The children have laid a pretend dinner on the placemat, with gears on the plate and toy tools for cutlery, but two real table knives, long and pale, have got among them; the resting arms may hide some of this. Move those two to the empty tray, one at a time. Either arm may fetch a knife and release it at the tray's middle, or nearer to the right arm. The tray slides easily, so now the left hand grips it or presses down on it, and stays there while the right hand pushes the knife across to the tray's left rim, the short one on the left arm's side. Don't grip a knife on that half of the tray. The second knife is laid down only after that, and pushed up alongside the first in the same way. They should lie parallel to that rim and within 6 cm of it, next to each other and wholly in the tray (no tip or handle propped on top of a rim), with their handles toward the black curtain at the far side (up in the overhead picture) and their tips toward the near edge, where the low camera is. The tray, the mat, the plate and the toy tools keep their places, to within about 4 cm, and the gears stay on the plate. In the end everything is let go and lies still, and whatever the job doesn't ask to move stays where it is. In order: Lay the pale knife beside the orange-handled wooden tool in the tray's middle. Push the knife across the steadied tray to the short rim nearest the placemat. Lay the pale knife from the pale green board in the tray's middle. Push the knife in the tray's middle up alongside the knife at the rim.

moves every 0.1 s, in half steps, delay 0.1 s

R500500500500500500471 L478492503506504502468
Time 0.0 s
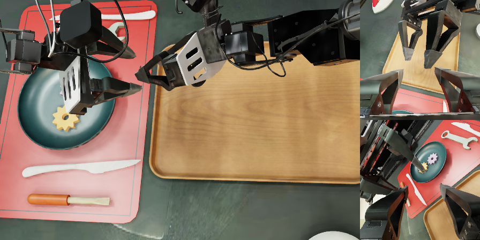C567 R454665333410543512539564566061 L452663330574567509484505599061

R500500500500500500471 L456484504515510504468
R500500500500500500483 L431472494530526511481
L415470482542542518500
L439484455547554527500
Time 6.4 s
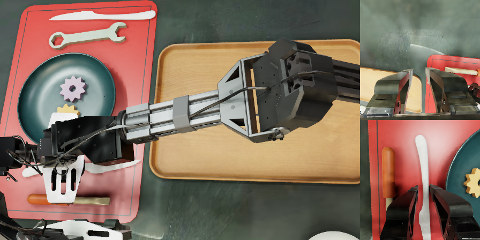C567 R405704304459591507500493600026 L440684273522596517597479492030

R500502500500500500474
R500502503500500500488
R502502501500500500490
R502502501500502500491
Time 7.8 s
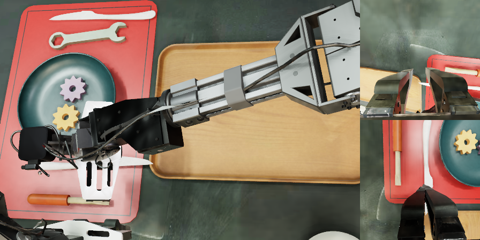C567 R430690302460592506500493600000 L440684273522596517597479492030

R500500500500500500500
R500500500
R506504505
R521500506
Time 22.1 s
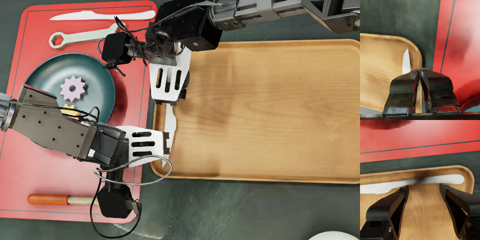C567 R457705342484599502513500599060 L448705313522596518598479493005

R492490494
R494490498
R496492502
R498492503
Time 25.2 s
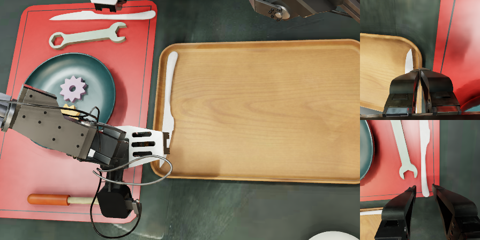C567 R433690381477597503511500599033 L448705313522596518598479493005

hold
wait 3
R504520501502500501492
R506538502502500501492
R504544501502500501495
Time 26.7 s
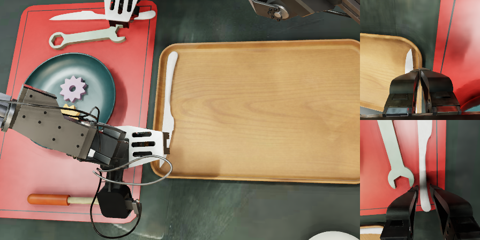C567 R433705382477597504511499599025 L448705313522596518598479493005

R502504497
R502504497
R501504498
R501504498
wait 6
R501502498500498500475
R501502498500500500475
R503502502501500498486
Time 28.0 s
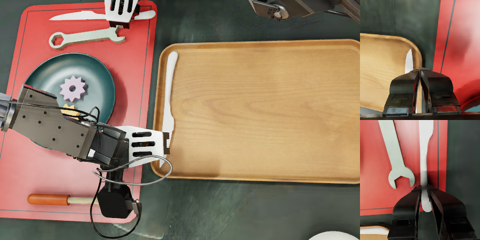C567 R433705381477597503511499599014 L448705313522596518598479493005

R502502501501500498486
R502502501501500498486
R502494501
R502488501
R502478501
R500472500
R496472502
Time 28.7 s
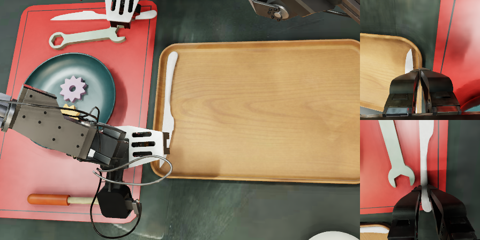C567 R434705381478598503510499599014 L448705313522596518598479493005

R493472502
R489474504
R489474504
R489474504
R489474504
R491474505
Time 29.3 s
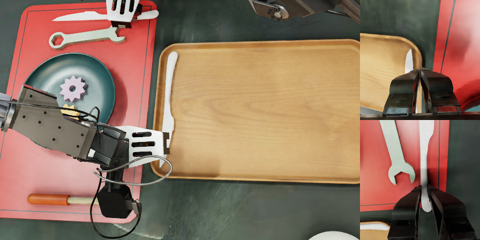C567 R435705381480598503510499600014 L448705313522596518598479493005

R492480504
R495482503
R496484502
R496486502
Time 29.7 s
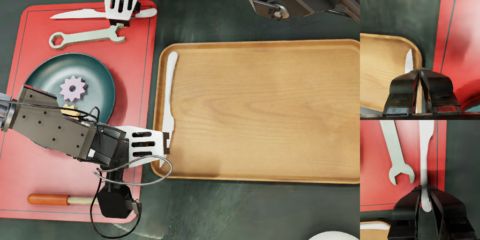C567 R434703382478598503510499599014 L448705313522596518598479493005

R497494500
hold
hold
hold
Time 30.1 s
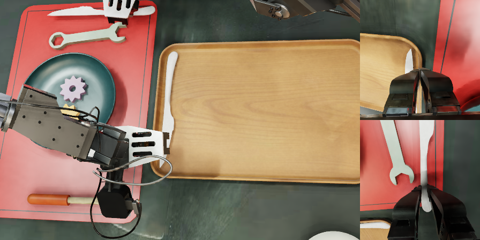C567 R434702382478597504510498599014 L448705313522596518598479493005

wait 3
R506482499
R511464499
R538444497498494499490
R565438495497486498490
R602458496498462499490
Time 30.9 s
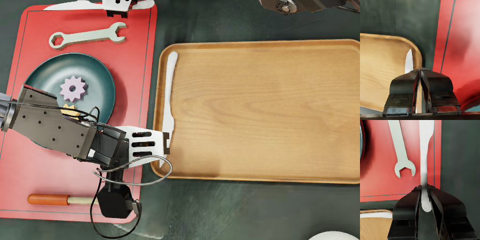C567 R436693381477597504508498600014 L448705313522596518598479493005

R630484500498442499490
R645506499497432498490
R649518494495430496490
R647522488495430496490
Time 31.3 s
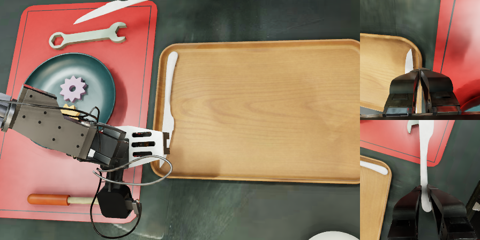C567 R457687381477597496469496595014 L448705313522596518598479493005

R646524485495430496490
R647526480494430495490
R647526478494430495490
R639530451492430494490
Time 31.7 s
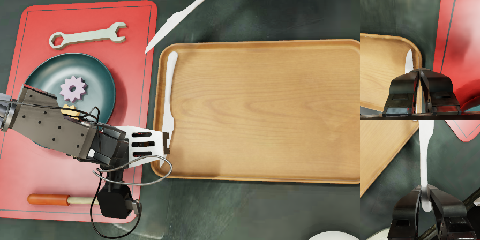C567 R482687380481598489429495570014 L448705313522596518598479493005

R631532430492428494490
R595534394491426493490
R564534370492428491490
R531536359492440491490
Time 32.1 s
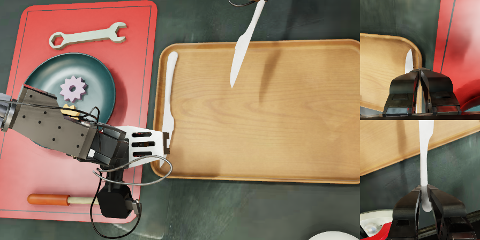C567 R501688370489598483406495532014 L448705313522596518598479493005

R511538359492452491490
R508550379492472491490
R510562399493486492490
R514574430492496491490
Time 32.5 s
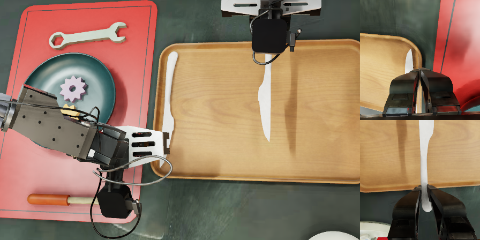C567 R501691350494598481400495507014 L448705313522596518598479493005

R517580452492500491490
R518576471490500490490
R521572476491500488490
R523556477491498488490
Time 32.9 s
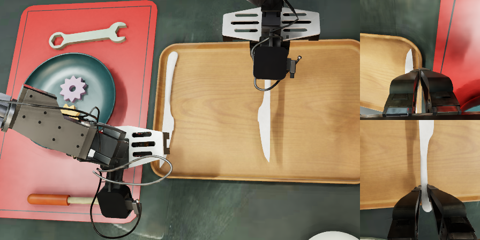C567 R500698345493598482400494508014 L448705313522596518598479493005

R523544477491498488490
R523538477489498489490
R523536477489498489490
R523534477490496487490
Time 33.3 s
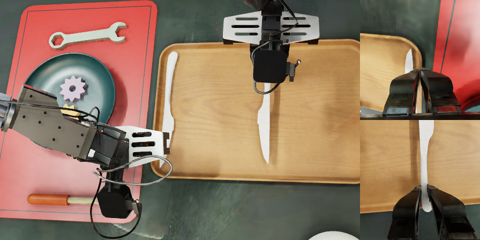C567 R500700345492598482401494508014 L448705313522596518598479493005

R523534480491496488490
R518526484493498492490
R511514489497498495490
R505508494
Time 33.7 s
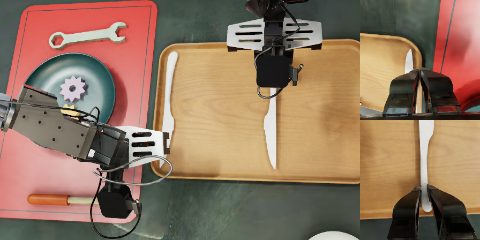C567 R502703343497598479400498507014 L448705313522596518598479493005

R500502497
hold
hold
hold
R500498500500500500540
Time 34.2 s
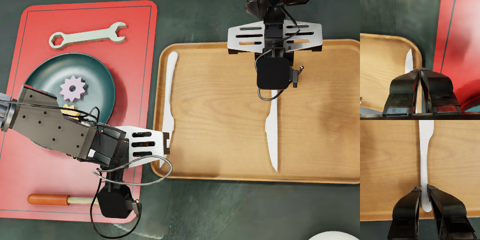C567 R502704342497598478400499507014 L448705313522596518598479493005

R502496501500500500540
R502486501506512499538
R500476503514524498518
R500468500521560496505
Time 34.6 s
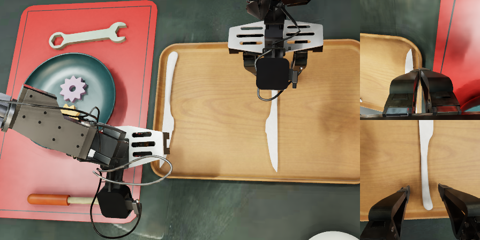C567 R503703342498598479401500511057 L448705313522596518598479493005

R501468498524588496500
R510476497523600493500
R516484495522602492500
R518494494513596493500
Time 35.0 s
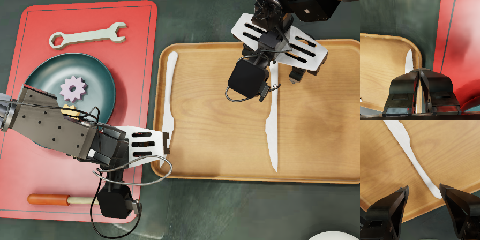C567 R505699341496600494422501562060 L448705313522596518598479493005

R516498492507588498500
R514502495504582501500
R511502496503576502500
R505504497502566504500
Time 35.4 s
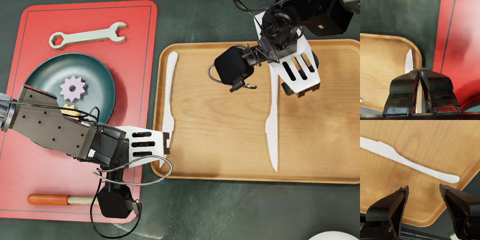C567 R508700339498600499468500595060 L448705313522596518598479493005

R504506498502558504500
R503508500503546502500
R500512500503536502500
R497516500503520502500
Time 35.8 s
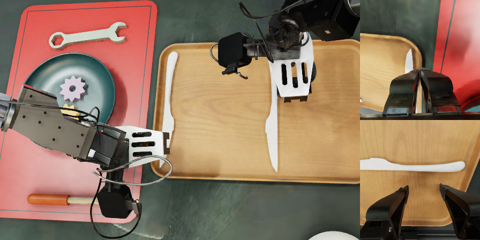C567 R510702338497600500503500600060 L448705313522596518598479493005

R496522502502508504500
R498516503
R498508503
R498502503
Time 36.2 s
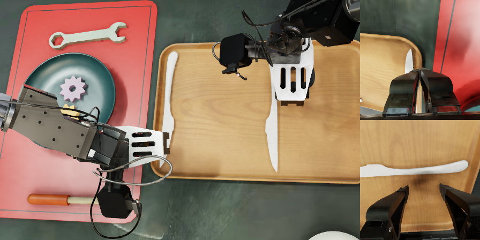C567 R510704338496600501508499600060 L448705313522596518598479493005

R498502503
R496502505
R496502505
R498500503
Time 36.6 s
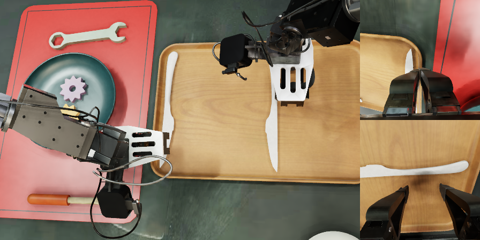C567 R510704338496600501508499600060 L448705313522596518598479493005

hold
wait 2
R488500503
R476500504
R458498505502500504500
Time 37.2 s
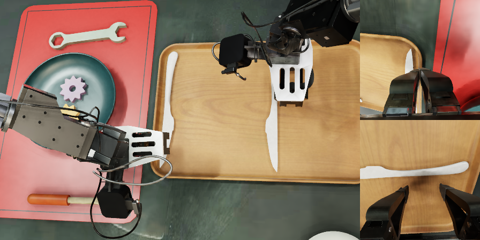C567 R509705338496600501509499600060 L448705313522596518598479493005

R446496504501498506500
R432494503502496507500
R424494504501498508500
R419492503501498508500
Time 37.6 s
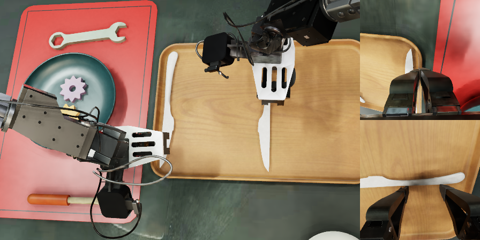C567 R501705339494600501510499600060 L448705313522596518598479493005

R419492503501498508500
R419492503501498508500
R418492502501498508500
R418492502501498508500
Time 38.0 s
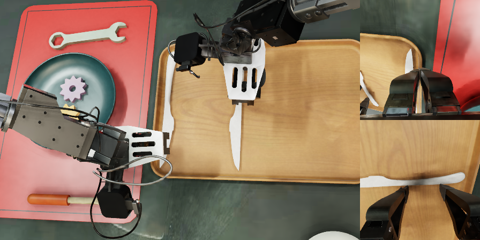C567 R488705340490600501510500600060 L448705313522596518598479493005

R418490502503498510500
R419490503503498510500
R422488502501498508500
R429488500501498508500
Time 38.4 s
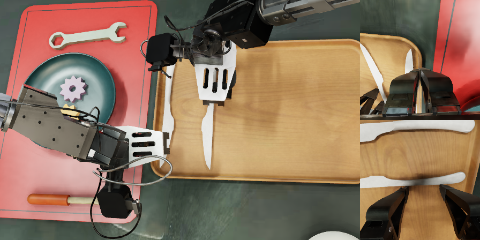C567 R476705341487599502510500600060 L448705313522596518598479493005

R436488501502498507500
R447486499502498507500
R456486498502498507500
R470486499
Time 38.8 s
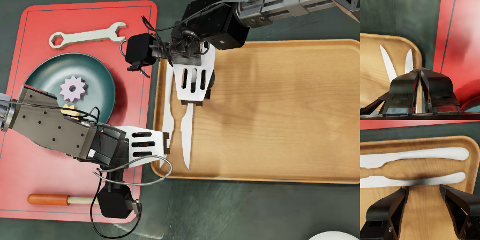C567 R467705341484599502510500600060 L448705313522596518598479493005

R480486497
R485486496
R485486496
R485486496
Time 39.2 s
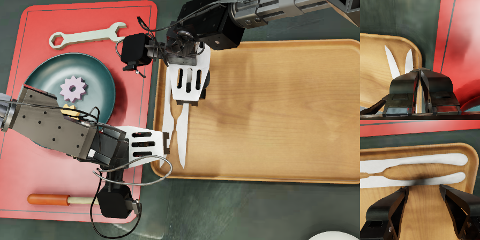C567 R465705342484599502510500600060 L448705313522596518598479493005

R490488497
R494492498
R497494500
R499494502
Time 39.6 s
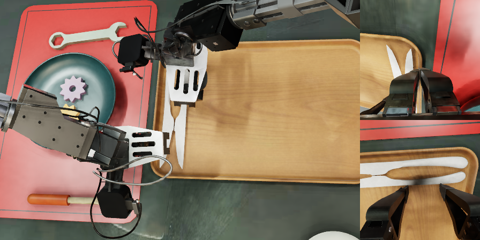C567 R464704341483599502509499600060 L448705313522596518598479493005

R499494502
R499494502
R499494502
R499496502
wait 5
R514482498 L496492499500500500521
R527462498 L491484498498500499521
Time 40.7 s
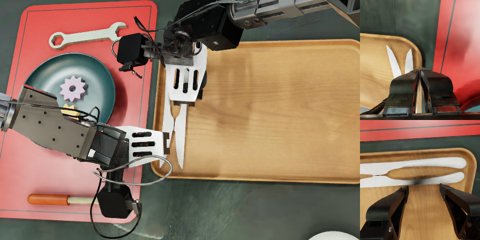C567 R464703341482598503509499600060 L448705313522596518598479493007

R544432496 L488466496498500499515
R556412496 L487450495
R557412499 L474428497
R553422501 L464412500
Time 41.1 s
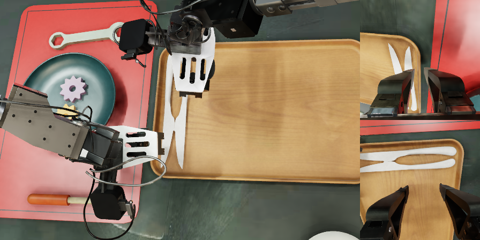C567 R469689340480598503509499600060 L446700312522596518598479492024

R542448502 L459414506
R534464501 L456426511
R523488503 L462448513
R515502504 L469462511
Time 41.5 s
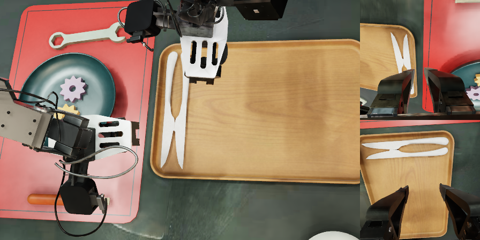C567 R475678339480598503509499600060 L440687312522596518597479492024

R511510506 L481478508
R509512505 L491490505
R508512503 L495496503
R504510501 L496496505
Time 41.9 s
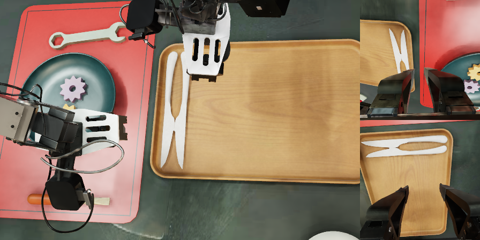C567 R476677340481598503509499600060 L437684313522596518597479492024

R503508500 L498496503
R503508500 L498496503
R501506498 L496500502
L498500503
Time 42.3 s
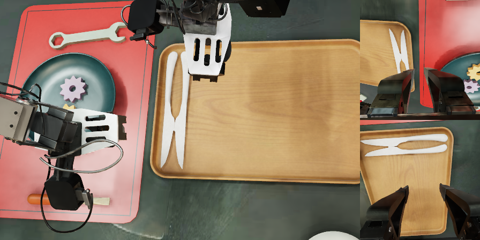C567 R476678340482598503509499600060 L437683313522596517597479492024

L498500503
hold
hold
hold
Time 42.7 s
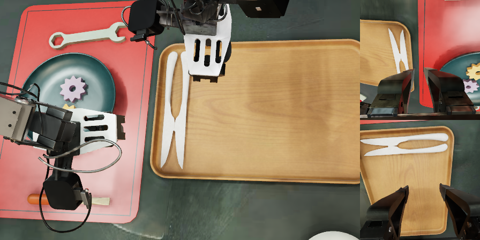C567 R476678340482598503509499600060 L437683313522596517597479492024

hold
hold
hold
hold
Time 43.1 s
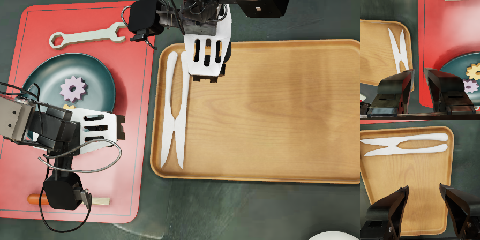C567 R476678340482598503509499600060 L437683313522596517597479492024

hold
hold
hold
hold
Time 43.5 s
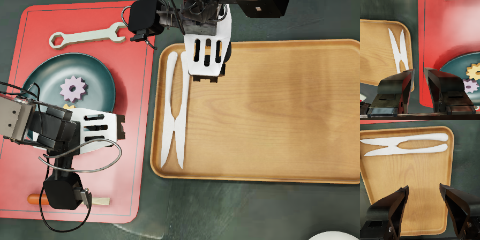C567 R476678340482598503509499600060 L437683313522596517597479493024

hold
hold
hold
hold
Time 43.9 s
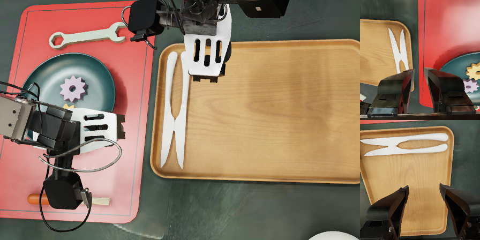C567 R476678340482598503509499600060 L437683313522596517597479493024

done
